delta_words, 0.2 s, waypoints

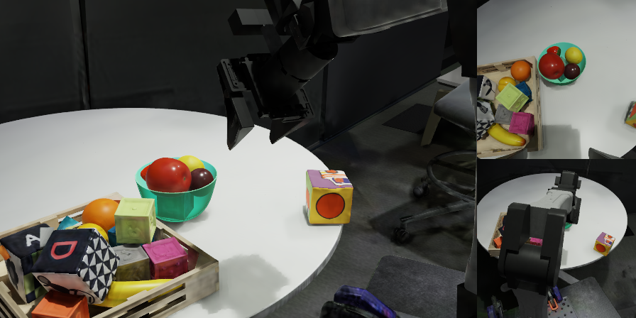R 23 344 817, -47 70 54, 82 12 56, 74. Camera 577, 0 42 91, 100 0 0

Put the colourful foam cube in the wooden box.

R right 74 down 55 away 86 tipnear 1 cw 10 tipleft 5
